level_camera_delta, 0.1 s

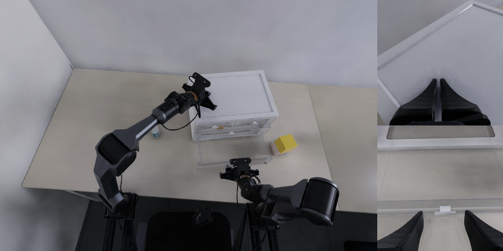R 227 927 261, -5 77 64, 100 -1 9, 55. L 93 727 521, 53 60 60, 75 0 -66, 3. Camera 969, 2 89 45, 100 -2 0

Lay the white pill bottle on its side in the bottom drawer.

R500498499500499500502 L493529495493500506499
